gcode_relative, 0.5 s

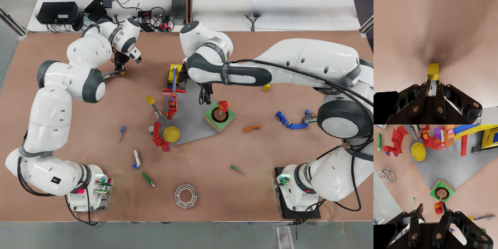R 346 -84 255, -25 -28 -93, 96 -20 -19, 56. L 645 464 36, -22 49 -84, -91 -42 0, 16. Camera -83 20 1058, 34 0 -94, 0 -100 0

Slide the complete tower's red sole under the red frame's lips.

T1 G91 G1 X28.4 Y9.9 Z50.9 A6.3 B17.9 C-31.3 S55.7
T2 G91 G1 X0.0 Y0.0 Z0.0 A0.0 B0.0 C0.0 S0.3
